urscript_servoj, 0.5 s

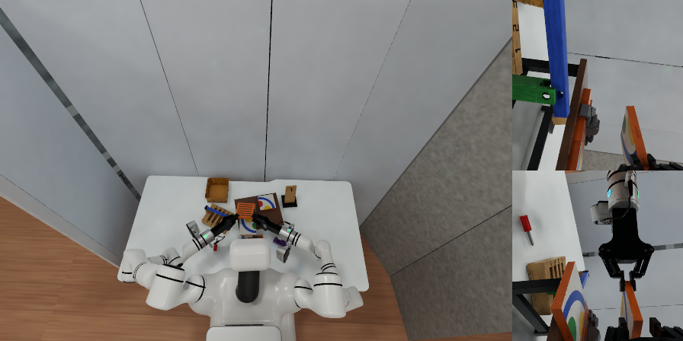R joints 3 110 -109 -78 -60 -49 -14, 359 2 205, 47 87 -12, 14 6 99, 31. L joints -15 -88 161 70 -44 54 -103, 367 86 200, 66 -75 -5, 15 6 99, 11. Camera -158 -34 1384, 55 3 -83, 4 -100 -1
servoj([0.0524, 1.9265, -1.8973, -1.3579, -1.0524, -0.8504, -0.2364]) # right
rq_move(128) # right
servoj([-0.2657, -1.5372, 2.8035, 1.2161, -0.7715, 0.9408, -1.7924]) # left
rq_move(210) # left

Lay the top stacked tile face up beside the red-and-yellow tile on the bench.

servoj([0.0954, 1.9270, -1.9490, -1.3358, -1.0090, -0.7911, -0.2577]) # right
rq_move(148) # right
rq_move(255) # left
